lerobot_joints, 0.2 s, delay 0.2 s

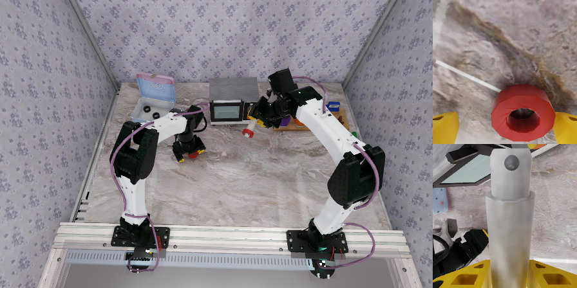R joints 23 98 92 -53 -18 49, 375 -93 208, 33 47 -82, -26 -79 -56, 24. L joints -24 114 78 -54 1 -53, 328 158 16, -1 -1 -100, 49 -87 0, 68. Camera -167 13 906, 53 4 -85, 3 -100 -2
{"right_j1.pos": 22.9, "right_j2.pos": 98.2, "right_j3.pos": 92.2, "right_j4.pos": -53.0, "right_j5.pos": -17.9, "right_j6.pos": 49.0, "right_grip.pos": 26, "left_j1.pos": -23.7, "left_j2.pos": 113.9, "left_j3.pos": 77.7, "left_j4.pos": -53.5, "left_j5.pos": 1.1, "left_j6.pos": -52.8, "left_grip.pos": 73}

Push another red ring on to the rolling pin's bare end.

{"right_j1.pos": 22.9, "right_j2.pos": 98.2, "right_j3.pos": 92.3, "right_j4.pos": -53.0, "right_j5.pos": -17.9, "right_j6.pos": 49.0, "right_grip.pos": 12, "left_j1.pos": -23.9, "left_j2.pos": 115.6, "left_j3.pos": 79.6, "left_j4.pos": -52.9, "left_j5.pos": 0.9, "left_j6.pos": -53.1, "left_grip.pos": 74}
